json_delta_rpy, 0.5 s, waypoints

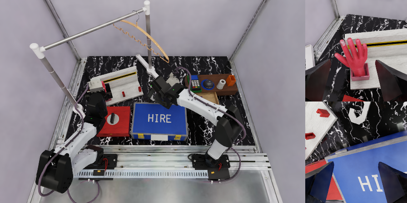R 303 -14 153, 57 11 -82, -36 -86 -37, 81. L 338 311 204, 95 31 -8, 30 -95 -7, 79. Camera -171 12 947, 50 0 -86, 0 -100 0

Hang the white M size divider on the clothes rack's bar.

{"right": {"position": {"x": 79.0, "y": 91.3, "z": -22.1}, "rotation": {"roll": 0.3, "pitch": -1.3, "yaw": -9.6}, "grip": 0.96}, "left": {"position": {"x": -31.5, "y": 23.9, "z": 58.8}, "rotation": {"roll": -4.2, "pitch": 3.7, "yaw": -2.1}}}
